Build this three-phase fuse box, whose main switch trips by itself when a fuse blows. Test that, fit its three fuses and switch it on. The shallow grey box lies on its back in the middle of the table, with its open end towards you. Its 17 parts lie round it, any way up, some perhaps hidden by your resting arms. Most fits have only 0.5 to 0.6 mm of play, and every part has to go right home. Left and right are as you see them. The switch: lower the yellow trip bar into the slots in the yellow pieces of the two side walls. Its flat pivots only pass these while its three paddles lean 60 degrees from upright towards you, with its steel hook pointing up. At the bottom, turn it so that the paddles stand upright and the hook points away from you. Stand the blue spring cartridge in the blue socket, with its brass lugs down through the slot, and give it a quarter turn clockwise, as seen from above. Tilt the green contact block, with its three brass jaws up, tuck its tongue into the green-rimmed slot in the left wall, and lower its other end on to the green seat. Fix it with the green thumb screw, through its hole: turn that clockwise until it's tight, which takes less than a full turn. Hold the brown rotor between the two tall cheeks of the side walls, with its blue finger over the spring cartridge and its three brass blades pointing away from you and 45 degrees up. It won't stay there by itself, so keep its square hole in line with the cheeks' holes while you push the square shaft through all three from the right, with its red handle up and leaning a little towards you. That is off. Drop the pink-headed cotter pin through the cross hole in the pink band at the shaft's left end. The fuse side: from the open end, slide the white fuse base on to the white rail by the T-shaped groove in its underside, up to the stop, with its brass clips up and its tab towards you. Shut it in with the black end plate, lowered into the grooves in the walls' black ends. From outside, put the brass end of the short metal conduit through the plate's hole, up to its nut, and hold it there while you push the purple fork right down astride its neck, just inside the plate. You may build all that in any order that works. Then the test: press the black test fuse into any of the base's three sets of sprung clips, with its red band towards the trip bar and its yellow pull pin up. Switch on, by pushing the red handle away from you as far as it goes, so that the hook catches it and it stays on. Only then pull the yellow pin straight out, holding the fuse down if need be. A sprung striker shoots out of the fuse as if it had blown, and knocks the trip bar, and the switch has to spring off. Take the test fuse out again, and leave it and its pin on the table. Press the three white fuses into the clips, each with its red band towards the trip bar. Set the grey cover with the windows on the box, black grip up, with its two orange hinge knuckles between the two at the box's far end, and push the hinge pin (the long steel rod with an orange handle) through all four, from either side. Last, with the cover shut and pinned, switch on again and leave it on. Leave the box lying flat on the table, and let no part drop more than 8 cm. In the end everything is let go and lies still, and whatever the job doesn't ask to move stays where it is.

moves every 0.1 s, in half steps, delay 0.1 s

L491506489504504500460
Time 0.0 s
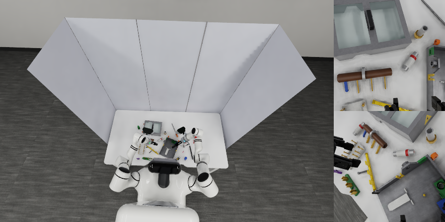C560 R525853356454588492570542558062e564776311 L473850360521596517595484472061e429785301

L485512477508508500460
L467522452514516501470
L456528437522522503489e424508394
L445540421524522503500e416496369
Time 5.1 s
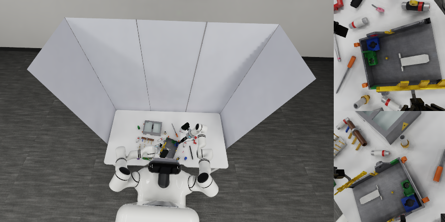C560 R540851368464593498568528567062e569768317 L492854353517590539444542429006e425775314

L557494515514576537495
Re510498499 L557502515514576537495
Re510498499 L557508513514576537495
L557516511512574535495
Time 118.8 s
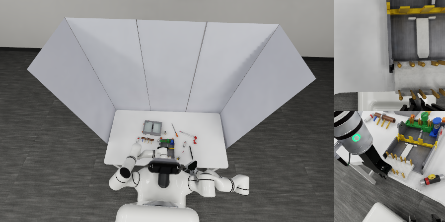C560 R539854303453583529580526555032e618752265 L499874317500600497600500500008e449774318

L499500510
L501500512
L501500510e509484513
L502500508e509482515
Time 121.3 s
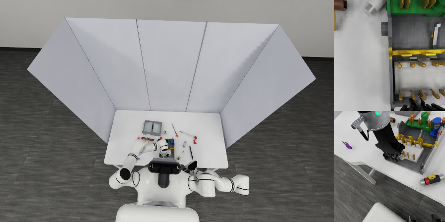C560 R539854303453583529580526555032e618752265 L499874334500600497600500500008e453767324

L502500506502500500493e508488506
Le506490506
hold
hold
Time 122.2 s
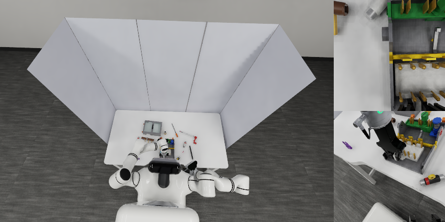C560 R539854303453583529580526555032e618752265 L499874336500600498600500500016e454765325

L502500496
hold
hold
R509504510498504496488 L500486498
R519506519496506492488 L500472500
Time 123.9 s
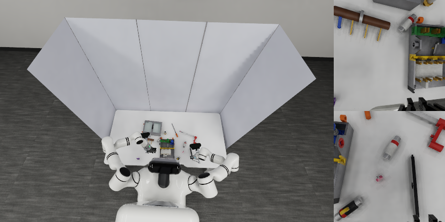C560 R569862332498599517599499515021e610752297 L474845339529595496595471506015e405750321

L458478503497492486500
L468486504498494492500
L486492501
L494498502e498508492
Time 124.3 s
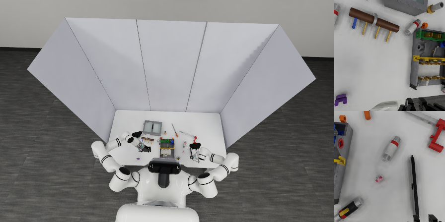C560 R569862333498599517599499515021e610752298 L466841339538592495592463510015e395746313

Le502510496
hold
L496502498
hold
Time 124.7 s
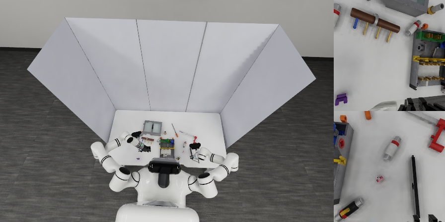C560 R568862333498599517599499515021e610752298 L466840339538592496592462511015e394747312

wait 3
R499506512
R497510524
R492518541
R489526551
R488534539
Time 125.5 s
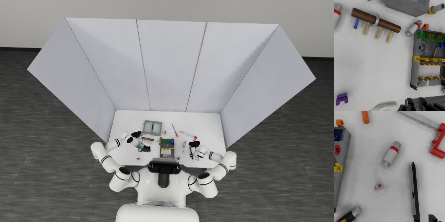C560 R568865339499599517599499515021e607754301 L466840339538592496592463511015e394747312

R491542521
R496538504
R496530502
R498522500
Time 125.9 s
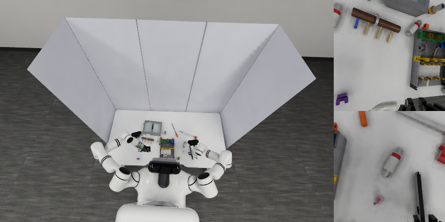C560 R567872343498598517599499515021e603758303 L466840339538592496592463511015e394747312

R500516498e497516490
R502510498500500502480e499512490
R504506496500502502480
R504502496498500500491
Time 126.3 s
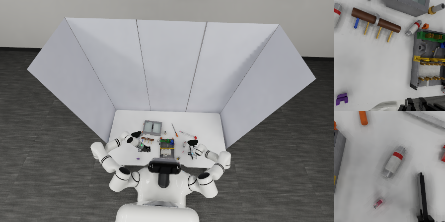C560 R566874344497598518599500515008e602761303 L466840339538592496592463511015e394747312

R506502496498500498494
R506502496500502498494
R506502498500500498494
hold
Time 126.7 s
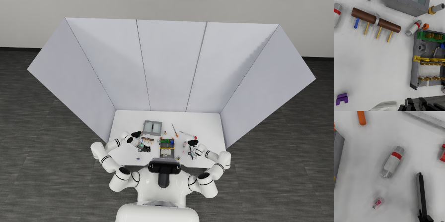C560 R566874344498598518599500515007e602761302 L466840339538592496592463511015e394747312

hold
hold
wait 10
R502484498
R502468498
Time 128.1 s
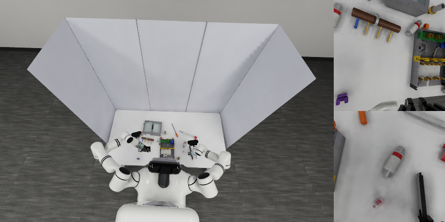C560 R566874343497599517599500515007e602760303 L466840339538592496592463511015e394747312

R502442504
R502426508
R490436507502488498494
R478450503500480498494
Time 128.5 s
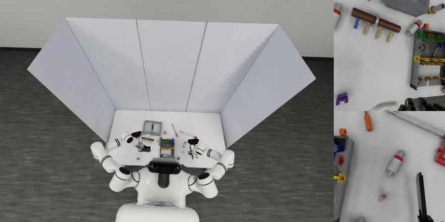C560 R565863342497599516599500517007e605754304 L466840339538592496592463511015e394747312

R448466497498464496494
R430478494498450494494
R407486488496440498494e454510541
R403490488496436498494e446514541
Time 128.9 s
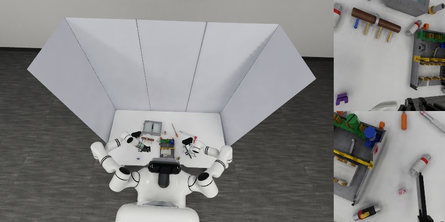C560 R554857341496599513589498546007e600750311 L466840339538592496592463511015e394747312

R399492486498438498494
R399490486498436498494
R401490486498436500494
R401490486498438502494
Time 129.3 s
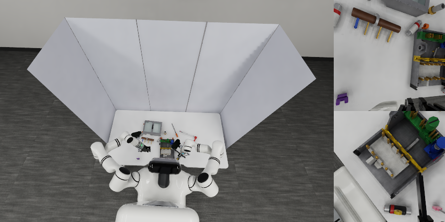C560 R535855337493599507557498582007e588751319 L466840339538592496592463511015e394747312

R405490484498438502494
R405490486498440502494
R423502489500452502494e439516512
R437512490500464502494e452524501
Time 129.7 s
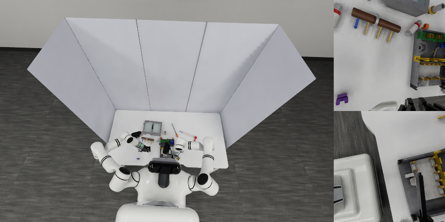C560 R517854335490599502516500599007e574751325 L466840339538592496592463511015e394747312

R463534490500478500494
R476546493500490502494
R492544496
R496534498
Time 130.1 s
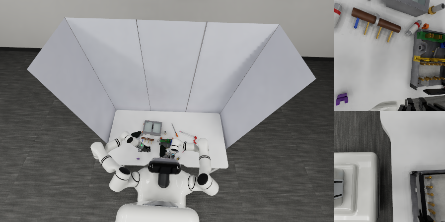C560 R510861333489599500501500600007e567756325 L466840339538592496592463511015e394747312

R496518498
R496506498
hold
hold
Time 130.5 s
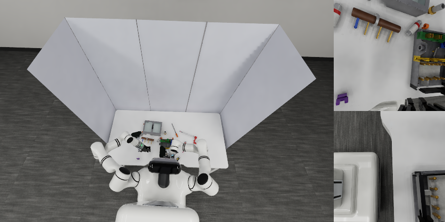C560 R510864333488599500501500600007e566759324 L466840339538592496592463511015e394747312

hold
hold
R500502502
R500504502498500498494
R500506500
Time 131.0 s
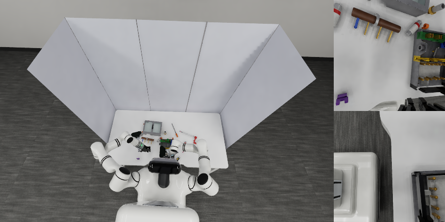C560 R510864333489599500501500600007e566759324 L466840339538592496592463511015e394747312

R496506500
R496506500
R498506500
R500504498e504512494
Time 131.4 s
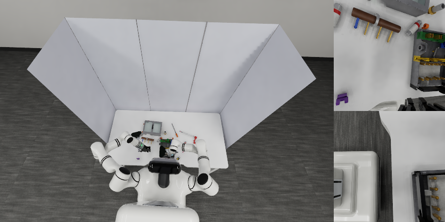C560 R510866334489599499501501600007e565760323 L466840339538592496592463511015e394747312

Re504510494
hold
hold
hold
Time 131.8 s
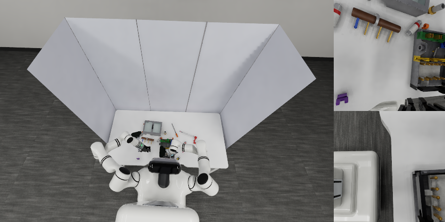C560 R510866333489599499501501600007e565761322 L466840339538592496592463511015e394747312

R496500500
R494500500
R494502500500500504494
R494502500
R500504500500500504494
R500504500500500506494
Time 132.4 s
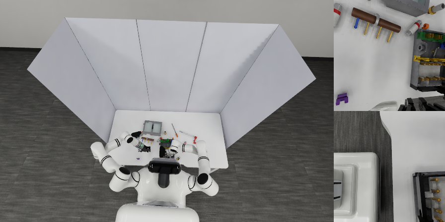C560 R509867333488599500501501600007e566762322 L466840339538592496592463511015e394747312

R500504500
R500504500500500504494
R500504500500500506494
R500504500
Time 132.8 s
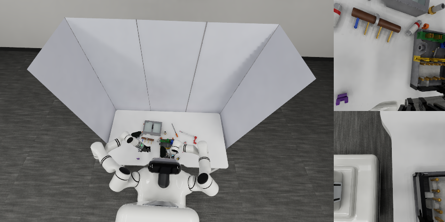C560 R509867333485599500501500600007e568762321 L466840339538592496592463511015e394747312

hold
Re506508494
Re506508494
hold
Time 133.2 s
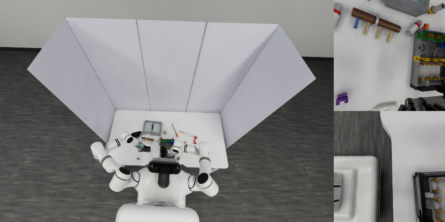C560 R509868333483599500501500600007e569763320 L466840339538592496592463511015e394747312

hold
hold
R500508500
R500514500
R500516500
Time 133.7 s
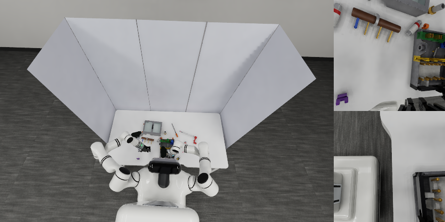C560 R509869333483599500501500600007e569764320 L466840339538592496592463511015e394747312

R500516500
R500512500
R500508500
R500508500
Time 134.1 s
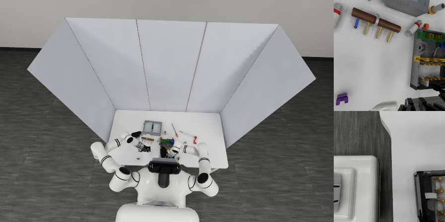C560 R509871333483599500501500600007e568765319 L466840339538592496592463511015e394747312

R500508500
R500504500
hold
hold
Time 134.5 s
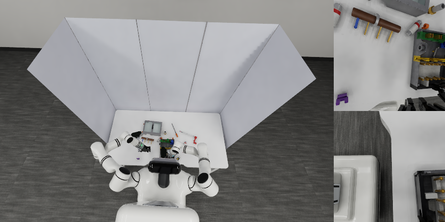C560 R509872333483599500501500600007e568766319 L466840339538592496592463511015e394747312

hold
R500502500500500498514
R500502500500500498507
hold
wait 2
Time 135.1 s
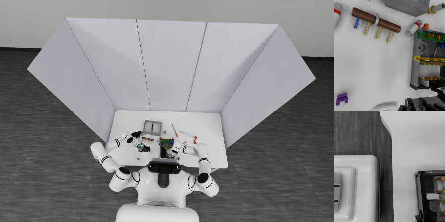C560 R509873333484599500501501600014e568766319 L466840339538592496592463511015e394747312

hold
R504486502
R506472500
R510448503
R514432505
R521430511502498500531
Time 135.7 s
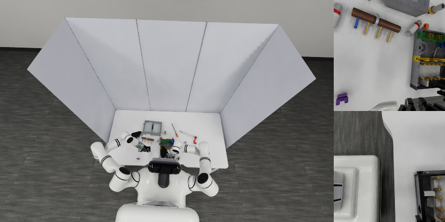C560 R510865333484599499501501600014e571762321 L466840339538592496592463511015e394747312

R527434512504494498531
R544448525508484494519
R556458539511474491500
R573470550515468487500e536468500
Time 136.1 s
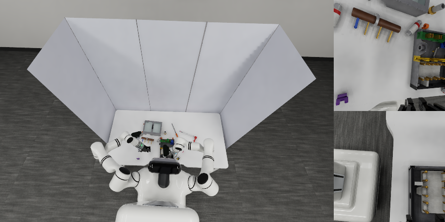C560 R516853336486599502491497600043e577754323 L466840339538592496592463511015e394747312

R581478555517464485500e538472496
R587488555517462483500
R589492553517462483500
R589494553515464483500
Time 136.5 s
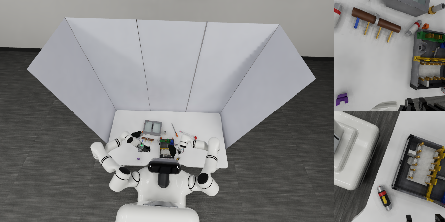C560 R532849347495599511461488591043e584747323 L466840339538592496592463511015e394747312

R589498555513464481500
R589504555513464479500
R589506553511464479500
R587514551509464479500e527508480
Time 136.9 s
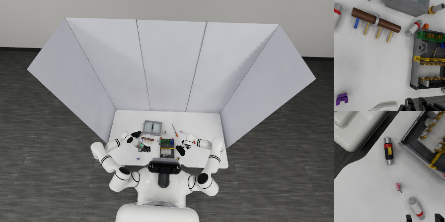C560 R550849358505598521434488574043e589743322 L466840339538592496592463511015e394747312

R587518553511466479500e527520478
R585530543507468480500
R579534541505468480500
R562528536505476484500
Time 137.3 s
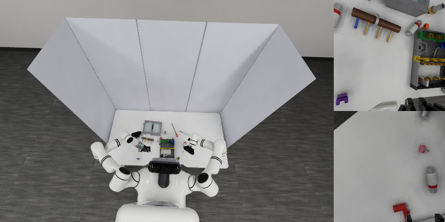C560 R568854369513595529415496552043e593745319 L466840339538592496592463511015e394747312

R546526525503480486500e507534484
R529520516501486490500e507536482
R524520503500494494500
R508512500
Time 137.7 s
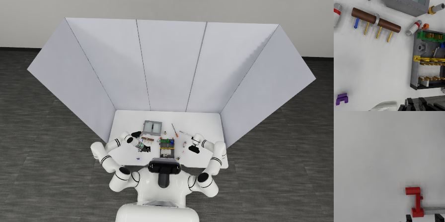C560 R578858374518592534408503540043e594750317 L466840339538592496592463511015e394747312

R502504498
R498502496
hold
hold
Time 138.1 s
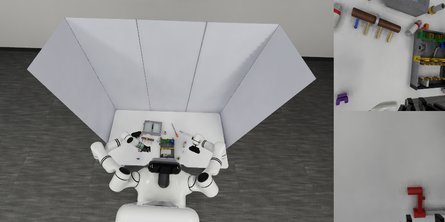C560 R578858375518592534408504539043e594751316 L466840339538592496592463511015e394747312

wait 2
R499512490
R497524484
R489540477
R486550473
R493554482e489552477
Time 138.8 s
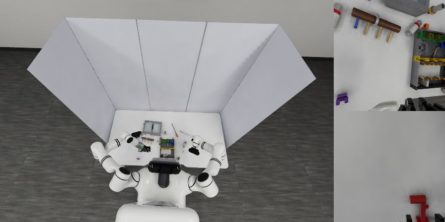C560 R578864371519592534408504540043e593755315 L466840339538592496592463511015e394747312

R498550498e483550479
R502542502
R496530504
R496520506
